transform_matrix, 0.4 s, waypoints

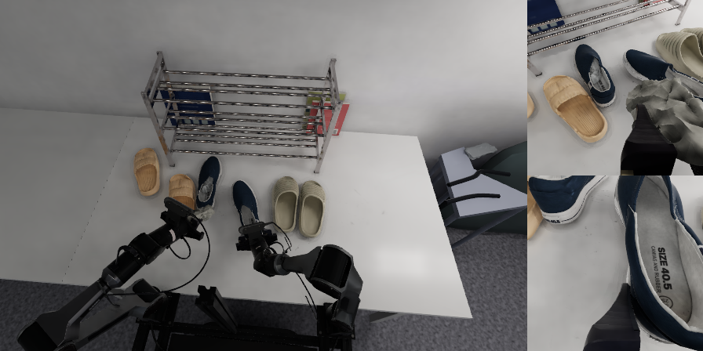R 254 0 47, 70 26 -67, 33 -94 -1, 69. L 232 178 212, 71 -33 -62, -43 -90 -1, 28. Camera -134 -47 1042, 54 2 -84, 6 -100 2
right matrix: 0.631 0.334 0.701 0.254 0.214 -0.942 0.257 0.000 0.746 -0.013 -0.666 0.047; gripper: 0.069
left matrix: 0.553 -0.430 0.714 0.232 -0.271 -0.903 -0.334 0.178 0.788 -0.009 -0.616 0.212; gripper: 0.028

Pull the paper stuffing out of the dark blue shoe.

right matrix: 0.634 0.359 0.685 0.253 0.254 -0.933 0.254 -0.001 0.730 0.012 -0.683 0.030; gripper: 0.028
left matrix: 0.552 -0.430 0.715 0.232 -0.270 -0.903 -0.334 0.178 0.789 -0.009 -0.615 0.212; gripper: 0.023
